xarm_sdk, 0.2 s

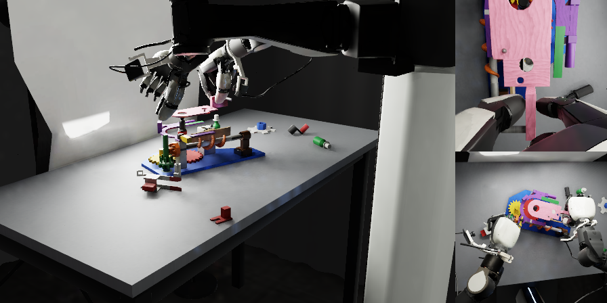R 502 -45 165, 4 16 -99, 98 -22 0, 10, tips -14 -89 77, -13 -53 82, -23 -74 14, -41 -74 7, -58 -73 -5. L 427 226 184, 11 11 -99, 86 -50 4, 28, tips 13 -99 78, 13 -45 78, 18 -72 14, 35 -73 4, 53 -71 -3. Camera -527 1046 492, 64 -71 -31, -74 -67 0
right.set_servo_cartesian([501.7, -45.3, 164.7, 179.9, -9.2, 77.4])
right.set_gripper_position(88)
right.move_thumb(-13.6, -89.4, 77.5)
right.move_index(-13.0, -53.5, 82.0)
right.move_middle(-23.1, -74.3, 14.4)
right.move_ring(-40.8, -74.2, 7.4)
right.move_little(-58.0, -72.7, -4.9)
left.set_servo_cartesian([427.3, 225.6, 184.4, 177.9, -8.6, 60.1])
left.set_gripper_position(255)
left.move_thumb(12.6, -98.8, 78.2)
left.move_index(13.1, -45.1, 77.7)
left.move_middle(18.3, -72.4, 14.1)
left.move_ring(35.2, -72.8, 4.2)
left.move_little(52.6, -71.4, -3.1)

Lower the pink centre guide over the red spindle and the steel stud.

right.set_servo_cartesian([503.5, -45.9, 162.3, 179.7, -9.5, 77.3])
right.set_gripper_position(0)
right.move_thumb(-13.6, -89.5, 77.5)
right.move_index(-13.0, -53.4, 82.0)
left.set_servo_cartesian([430.9, 237.0, 189.5, 180.3, -3.3, 68.5])
left.set_gripper_position(316)
left.move_index(13.2, -45.4, 77.6)
